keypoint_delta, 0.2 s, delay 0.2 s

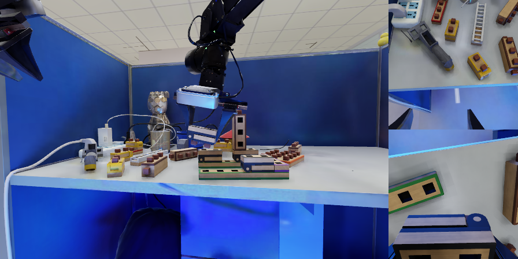R 20 27 412, -18 98 4, -94 -18 30, 63. L -297 -87 318, 17 65 74, 97 0 -22, 45. Camera 124, 0 4 100, 100 1 0

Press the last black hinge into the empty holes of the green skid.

R500520490521492510538514476 L500500501507498499498499501
